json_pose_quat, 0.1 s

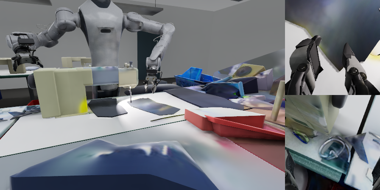R 250 -442 231, 75 32 -59, 38 -93 -2, 121. L 361 227 62, 57 -38 -73, -54 -84 1, 29. Camera 1241 -180 308, -89 36 -27, 38 93 0
{"right": {"position": [0.250, -0.442, 0.231], "rotation": [0.095, -0.875, -0.169, -0.444], "gripper": 0.121}, "left": {"position": [0.361, 0.227, 0.062], "rotation": [0.107, 0.892, -0.262, 0.353], "gripper": 0.029}}

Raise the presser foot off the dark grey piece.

{"left": {"position": [0.360, 0.228, 0.060], "rotation": [0.143, 0.856, -0.315, 0.384], "gripper": 0.030}}
